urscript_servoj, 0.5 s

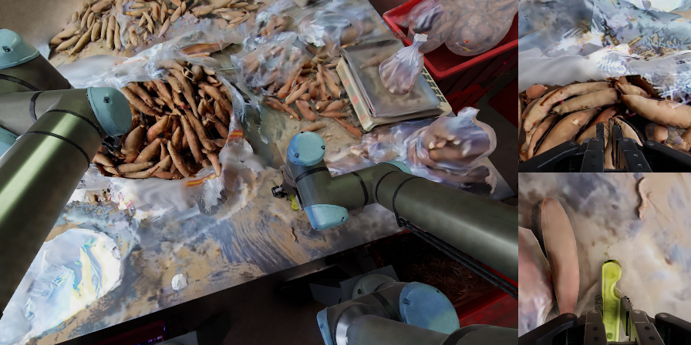R joints 90 -87 139 -142 -91 1, 362 -159 797, 0 0 -100, 1 100 0, 21. L joints 77 -76 95 -110 -91 9, 588 294 962, 0 0 -100, 36 93 0, 11. Camera 161 -3 1536, 38 -10 -92, -28 -96 -1
servoj([1.5649, -1.5253, 2.4250, -2.4783, -1.5814, 0.0180]) # right
rq_move(195) # right
servoj([1.3478, -1.3287, 1.6618, -1.9147, -1.5808, 0.1612]) # left
rq_move(222) # left

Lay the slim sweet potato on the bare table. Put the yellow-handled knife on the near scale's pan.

servoj([1.5648, -1.5255, 2.4256, -2.4794, -1.5813, 0.0175]) # right
rq_move(254) # right
servoj([1.3460, -1.3424, 1.6274, -1.8631, -1.5767, 0.1593]) # left
rq_move(255) # left
